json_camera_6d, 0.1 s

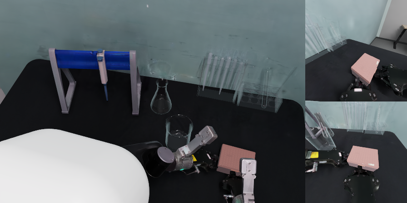R 269 246 1014, 5 -37 93, 100 5 -3, 0. L 219 199 1061, 79 6 61, 39 73 -57, 0. Camera 983, 0 -61 -79
{"right": {"position": [0.269, 0.246, 1.014], "rotation": [0.035, -0.929, -0.369, 0.998, 0.051, -0.033], "gripper": 0.000}, "left": {"position": [0.219, 0.199, 1.061], "rotation": [0.478, -0.684, -0.551, 0.387, 0.727, -0.567], "gripper": 0.000}}

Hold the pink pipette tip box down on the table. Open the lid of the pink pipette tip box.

{"right": {"position": [0.270, 0.238, 1.007], "rotation": [0.036, -0.928, -0.372, 0.998, 0.051, -0.032], "gripper": 0.000}, "left": {"position": [0.222, 0.198, 1.060], "rotation": [0.476, -0.682, -0.555, 0.380, 0.729, -0.569], "gripper": 0.000}}
